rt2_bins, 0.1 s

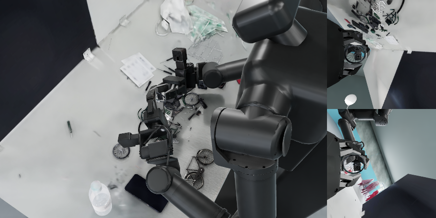R 321 23 231, 19 90 39, 93 -3 -37, 60. L 325 38 224, 47 -88 -10, 37 9 92, 61. Camera 28 559 1071, 25 -49 -84, -89 -46 0

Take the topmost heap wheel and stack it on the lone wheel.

0 128 128 128 128 128 128 121 128 128 128 128 128 128 125
